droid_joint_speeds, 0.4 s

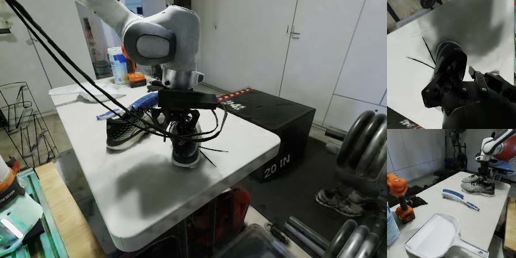R joints 6 3 -28 -133 5 127 -83, 440 -174 61, -13 8 -99, -84 53 15, 52. Camera 134 -600 403, 58 63 -51, 73 -69 -3

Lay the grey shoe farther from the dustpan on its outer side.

[0.00, 0.00, 0.00, 0.00, -0.01, 0.00, 0.01, 1.00]
